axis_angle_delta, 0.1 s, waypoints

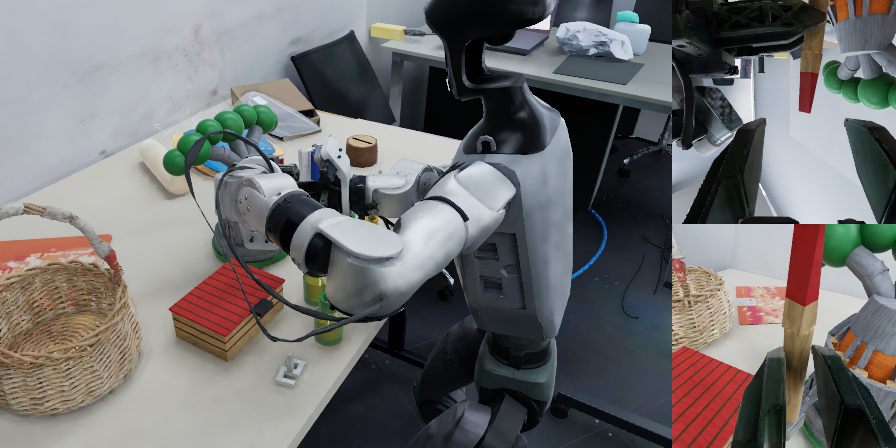R 300 69 169, 93 37 -8, 37 -93 7, 14. L 278 112 235, 33 -88 -33, 93 35 -2, 44. Camera -125 688 609, 39 -74 -55, -88 -47 1

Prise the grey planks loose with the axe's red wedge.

right position: 0.9 -0.4 3.8; rotation: 0.50 0.00 0.87 21.3; gripper: 0.0
left position: 0.1 0.0 0.1; rotation: 0.45 -0.50 0.74 0.6; gripper: 4.4
